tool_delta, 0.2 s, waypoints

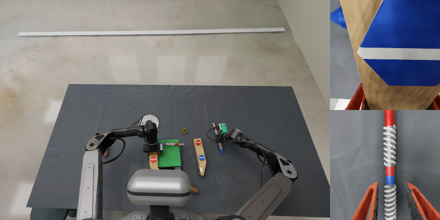R 342 1157 441, -5 94 33, 99 0 13, 29. L -85 1101 319, 1 96 -26, 100 0 5, 46. Camera 1212, -1 87 50, 100 2 0

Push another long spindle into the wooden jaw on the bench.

R500500514500500499499 L501501502499500500456
